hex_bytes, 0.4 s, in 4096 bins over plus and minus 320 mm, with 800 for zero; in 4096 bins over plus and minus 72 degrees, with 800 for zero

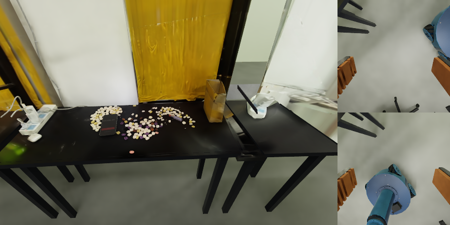R 483 246 90, -2 98 21, 79 15 -60, 68. L -487 254 88, 1 98 20, 78 12 -61, 68. Base. Head 0 38. Camera 570, 0 62 78, 100 0 0

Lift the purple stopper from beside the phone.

80080080080080080000080080080080080080000087083B800800800
